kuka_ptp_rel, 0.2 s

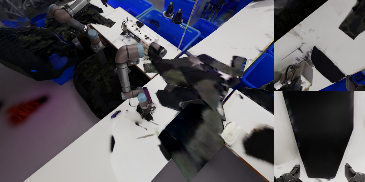R joints -31 -59 114 -167 -79 -24, -168 -916 20, -3 -42 -91, 100 -8 0, 87. L joints 92 -123 110 -96 -104 36, 328 355 415, 33 -24 -91, 58 81 0, 88. Camera -502 -1123 1360, 30 34 -89, 74 -67 -1

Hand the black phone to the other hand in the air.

R: PTP_REL {A1 -0.32, A2 -0.25, A3 1.06, A4 -0.76, A5 0.12, A6 -0.31}
L: PTP_REL {A1 2.35, A2 1.26, A3 -1.23, A4 3.44, A5 -1.64, A6 9.27}
